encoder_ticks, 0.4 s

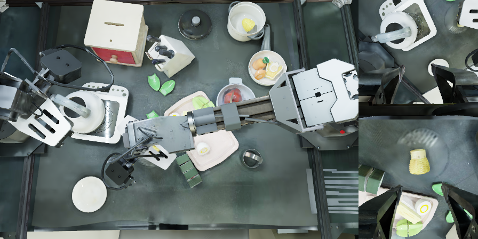R joints 8 39 -31 -1 81 -39, -76 55 75, 2 -1 -100, 66 75 0, 57. L joints -11 -21 19 0 93 -63, -52 236 243, -1 1 -100, -63 -78 -1, 42. Camera -141 -11 708, 20 -1 -98, -2 -100 1
2144,2496,1698,2038,2971,1607,57,1921,1813,2260,2045,3102,1330,42

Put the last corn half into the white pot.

2155,2493,1691,2036,2962,1600,58,1921,1813,2260,2045,3102,1330,43
